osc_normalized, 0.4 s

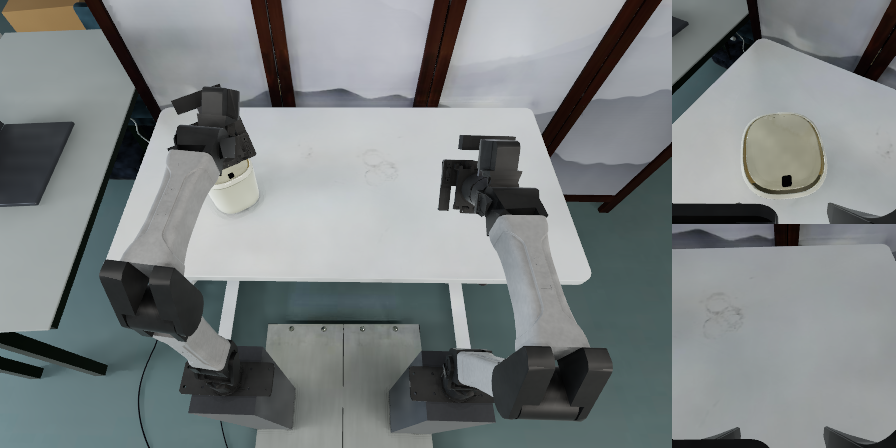R 336 -252 205, 72 -2 -69, -2 -100 0, 74. L 412 265 240, 66 38 -65, 51 -86 1, 74. Camera -126 -6 869, 52 3 -86, 3 -100 -2

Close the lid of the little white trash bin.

[0.000, 0.000, 0.000, 0.000, 0.000, 0.000, -1.00, -0.012, -0.002, -0.058, -0.001, 0.005, -0.002, -1.00]
